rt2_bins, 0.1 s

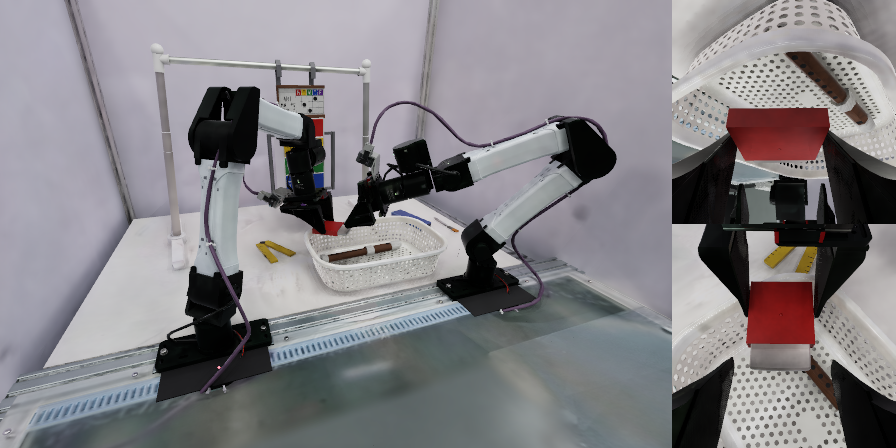R 173 -39 157, 55 75 -36, 80 -60 -2, 73. L 218 25 124, -12 -12 -98, 81 -59 -3, 63. Camera -499 243 456, 86 -30 -40, -33 -94 0

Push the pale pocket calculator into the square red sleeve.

0 128 128 127 128 128 128 43 126 135 132 128 127 126 192
